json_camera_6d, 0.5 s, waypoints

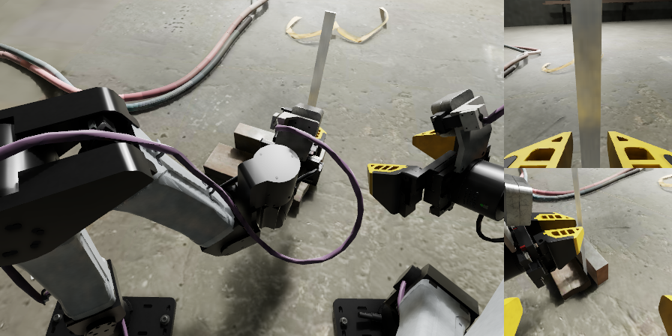R 203 -16 430, -53 -36 77, 82 -43 37, 93. L 93 -69 540, 41 -73 55, 91 32 -25, 23. Camera 562, -2 -57 -82
{"right": {"position": [0.203, -0.016, 0.430], "rotation": [-0.199, -0.829, -0.523, 0.825, -0.430, 0.367], "gripper": 0.093}, "left": {"position": [0.093, -0.069, 0.540], "rotation": [-0.001, -0.604, -0.797, 0.914, 0.323, -0.246], "gripper": 0.023}}

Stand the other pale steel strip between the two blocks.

{"right": {"position": [0.203, -0.016, 0.430], "rotation": [-0.200, -0.828, -0.523, 0.824, -0.431, 0.367], "gripper": 0.093}, "left": {"position": [0.076, -0.049, 0.531], "rotation": [0.000, -0.618, -0.786, 0.918, 0.312, -0.245], "gripper": 0.031}}
